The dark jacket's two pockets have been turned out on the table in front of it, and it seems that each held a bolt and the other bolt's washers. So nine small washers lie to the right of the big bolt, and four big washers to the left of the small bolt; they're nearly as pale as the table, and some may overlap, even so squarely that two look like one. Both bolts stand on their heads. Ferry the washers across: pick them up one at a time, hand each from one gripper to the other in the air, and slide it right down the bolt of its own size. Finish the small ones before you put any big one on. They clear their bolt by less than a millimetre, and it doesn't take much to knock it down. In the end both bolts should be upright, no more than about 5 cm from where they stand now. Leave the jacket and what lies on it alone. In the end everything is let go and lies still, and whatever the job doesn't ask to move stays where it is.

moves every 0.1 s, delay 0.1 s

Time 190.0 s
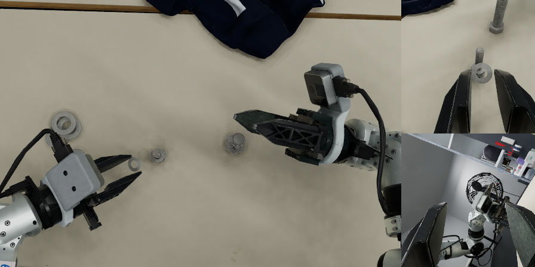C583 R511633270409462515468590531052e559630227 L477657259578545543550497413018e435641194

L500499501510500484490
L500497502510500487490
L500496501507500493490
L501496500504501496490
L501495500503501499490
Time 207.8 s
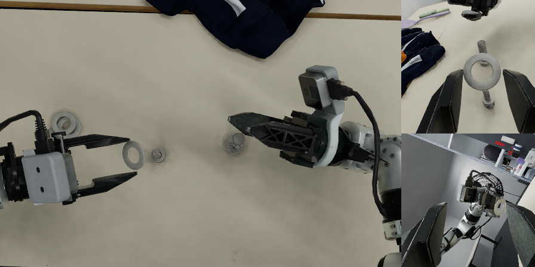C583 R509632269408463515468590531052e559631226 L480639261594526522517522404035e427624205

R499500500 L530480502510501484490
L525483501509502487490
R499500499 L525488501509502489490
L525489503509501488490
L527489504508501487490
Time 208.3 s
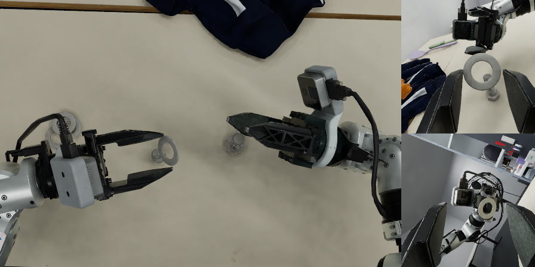C583 R509632269409462515468590531052e559632226 L492634262597504522520529406035e432631207

L515492502506500493490
R499500500 L512494502506500493490
L512495502507501491490
L514495503508501489490
L511496502507501491490
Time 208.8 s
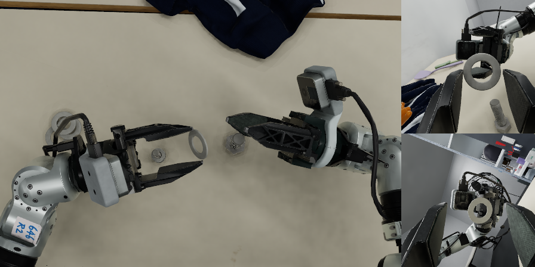C583 R508632269408463515468590531052e559632225 L499633264597487521524534409035e440638211

L509497502507501491490
L508497502508501490490
L508497502508501489490
L505498502507501492490
L504497501507501491490
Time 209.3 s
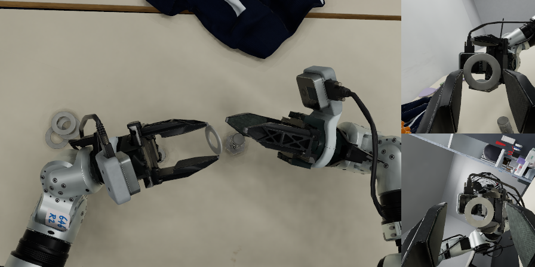C583 R508632269408463515468590531052e559632225 L503633265595473518527538412035e448642214

L503496501508501489490
L502495500506501491490
L500496500504500496490
L500496499
L501496498
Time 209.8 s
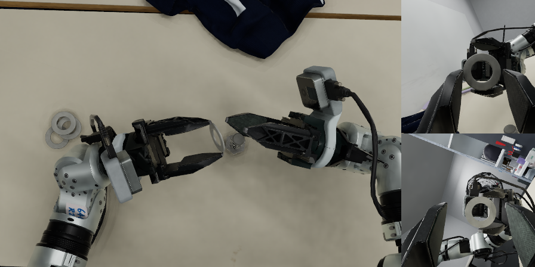C583 R508632269409462515468590531052e559632225 L503633265592465516530540413035e453643216

L501496499
L502496499
L502496499
L501498499
L501498499
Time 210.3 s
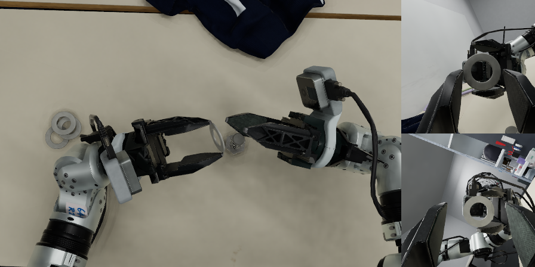C583 R508632269409462515468590531052e559632225 L503633265592465515530541414035e453643216

L501498499
L501499499
hold
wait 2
R497500498
R494500496
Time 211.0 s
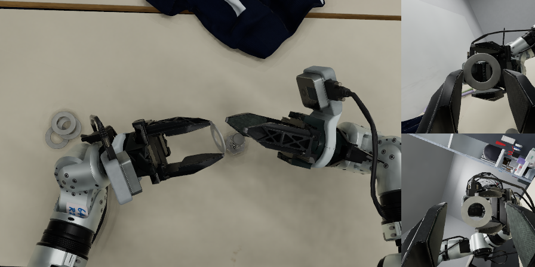C583 R508633268408463515469590531052e559633225 L503632265592464515530541414035e453643216

R491500495
R491499495
R494499497
R495498497
R494498497
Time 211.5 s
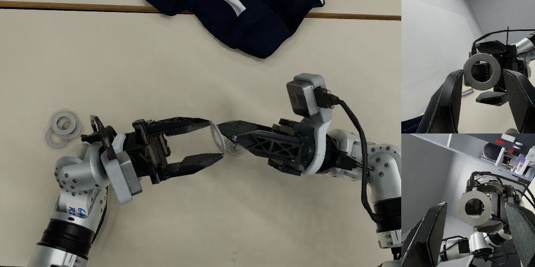C583 R505633266408463515469590531052e559635223 L503632265592464515530541414035e453643216

R495498497
R495498498
R495498499
R496498499
R498499499
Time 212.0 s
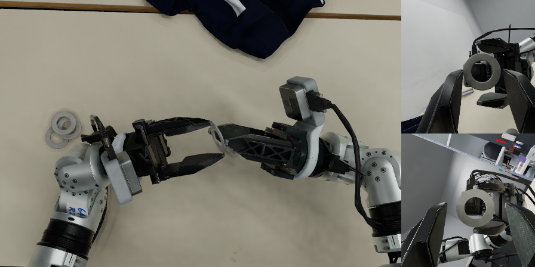C583 R503632266408463515469590531052e559636222 L503632265592464515530541414035e453643216

hold
hold
hold
hold
R500499500500500501460
R500499500500500501460
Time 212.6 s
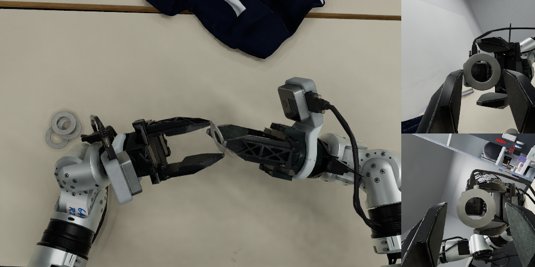C583 R503632265409462515468590531037e559636222 L503632265592464515530541414035e453643216

R500500500500500500462
R500500500500500500466
R500500500500500500466
R500500500500500500466
L500500500500500500514
L499500499500500500508
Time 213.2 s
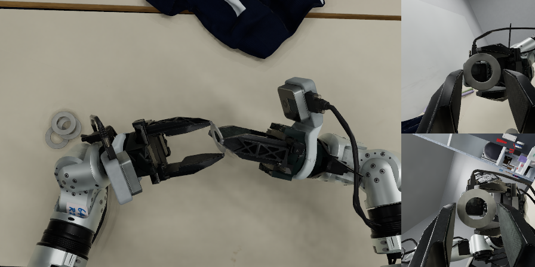C583 R503632265409462515468590531035e559636222 L503632265592464515530541414035e451643215

R503501501503500497490 L492499497497498502506
R506502502505501493490 L485498495494496505500
R511505503510501487490 L475500494490494510500
R514506503513502483490 L468501495487492513500
R516508501515502481490 L464504499485490514500
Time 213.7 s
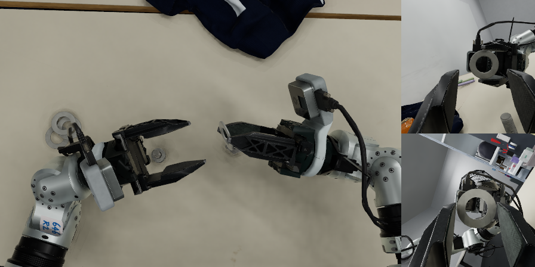C583 R507634267405473514481589542035e562633222 L493634263594480528533533412042e440639208

R515509500514502481490 L463503503485490512500
R514511498514502481490 L463506506485490511500
R515513497514502481490 L461508509485489512500
R515514496515502480490 L461511511485488513500
R513515496515502480490 L462513512485488513500
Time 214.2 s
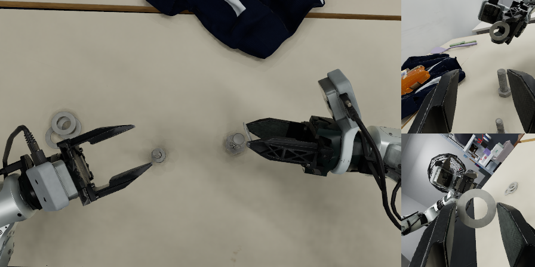C583 R514638266401497513505579561035e569630219 L477639265590507543541518411042e428629201

R512516496514503481490 L463515513485488513500
R512515497515503481490 L462516514486488513500
R512514497515503481490 L462519514485487513500
R512514498516503480490 L462521515485487514500
R510515498516503481490 L463523515484487515500
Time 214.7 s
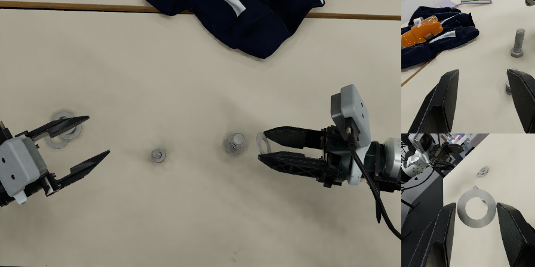C583 R518645264403518517525562574035e574628214 L464646269580531551551508415042e425623200

R508516499516503481490 L463526515484487515500
R507515500516504482490 L465529512485488516500
R505514502514503483490 L469527510487489514500
R504510503512503486490 L475523507489491512500
R503509504510503487490 L480520506490491511500
